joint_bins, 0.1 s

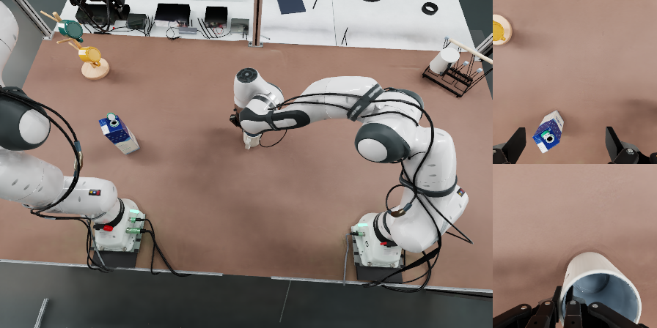R joints 42 39 14 -93 -10 131 69, 402 34 85, -1 1 -100, -15 -99 0, 10. L joints 0 -2 -7 -87 1 85 -8, 533 477 517, 4 1 -100, 4 -100 -1, 89. Camera -175 4 1117, 37 1 -93, 6 -100 1

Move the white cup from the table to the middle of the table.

128 128 128 128 128 128 128 0 128 128 128 128 128 128 128 254
